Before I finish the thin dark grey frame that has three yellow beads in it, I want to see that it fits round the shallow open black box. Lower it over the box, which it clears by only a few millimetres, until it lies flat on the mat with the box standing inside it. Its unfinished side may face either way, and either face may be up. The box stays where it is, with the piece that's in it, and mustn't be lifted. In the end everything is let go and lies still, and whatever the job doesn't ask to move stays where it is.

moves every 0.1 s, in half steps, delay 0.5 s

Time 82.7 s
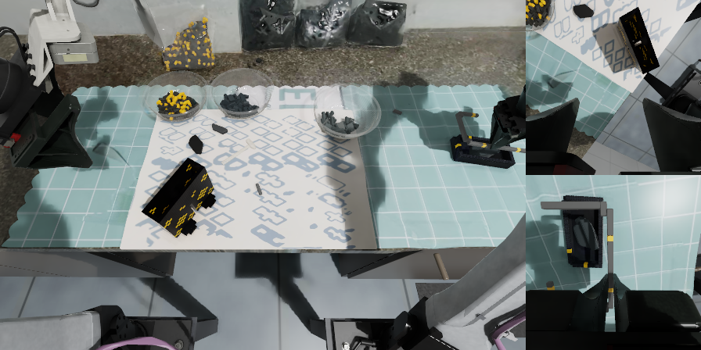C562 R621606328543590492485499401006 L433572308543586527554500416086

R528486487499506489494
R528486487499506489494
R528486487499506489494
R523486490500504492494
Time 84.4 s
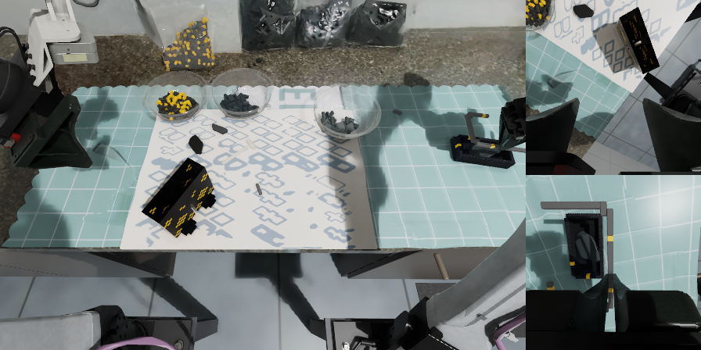C562 R625606327548587491481500402006 L433572308543586527554500416086

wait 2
R500518500502498501494
R502538501502498499494
R498538493
R492544482
R495542486
R495544486498500501494
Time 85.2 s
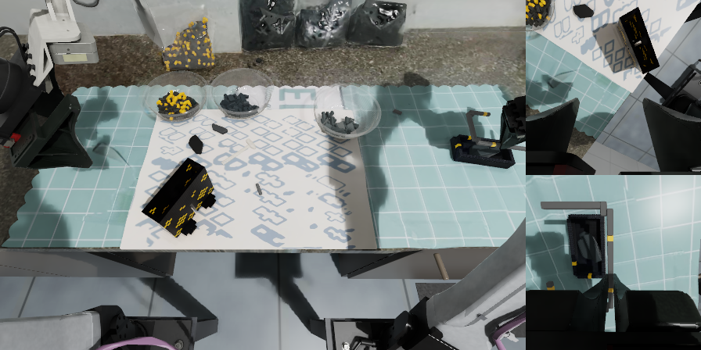C562 R625606328549587492481502402006 L433572308543586527554500416086

R492536483
R492532483
R493530486
R493532486
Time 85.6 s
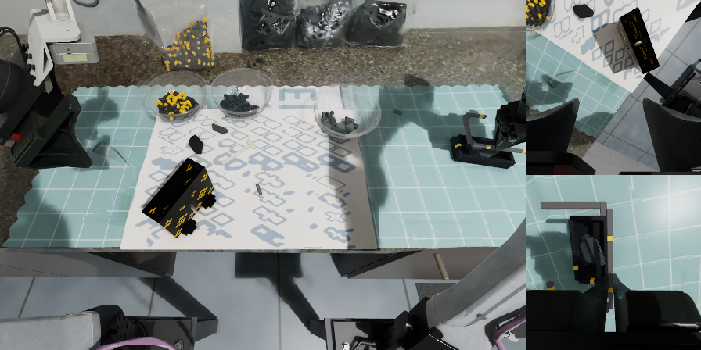C562 R626611329550586494481504402006 L433572308543586527554500416086

R492534483
R494536484
R494536484495498503494
R494532484495498503494
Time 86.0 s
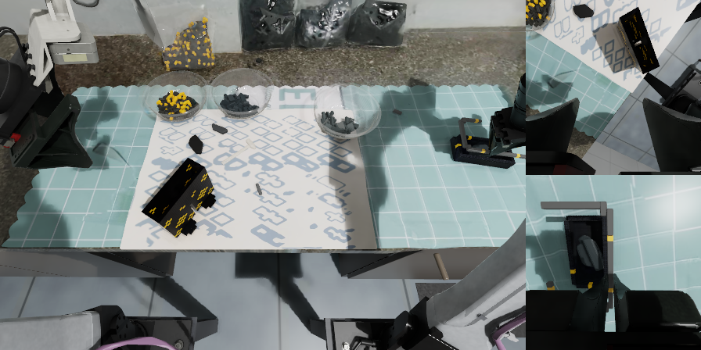C562 R626614329550586494481505402006 L433572308543586527554500416086

R492528483495498505494
R492522483495498505494
R491522485495498505494
R491522487495498505494
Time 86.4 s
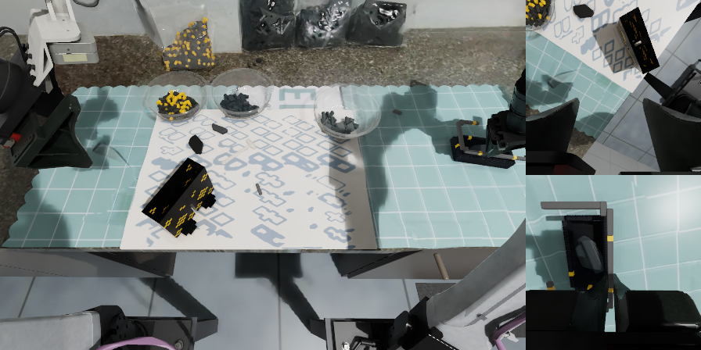C562 R626617329551586495481506402006 L433572308543586527554500416086

R489522487495498505494
R490518489495498503494
R494512492
R497504497
hold
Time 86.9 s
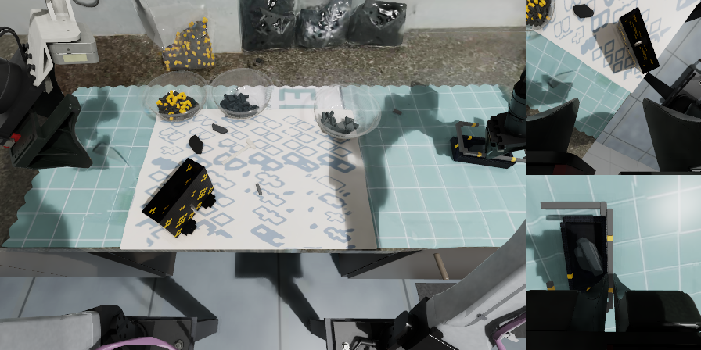C562 R626618328550586495481505402006 L433572308543586527554500416086

hold
hold
R501500504
R500502506
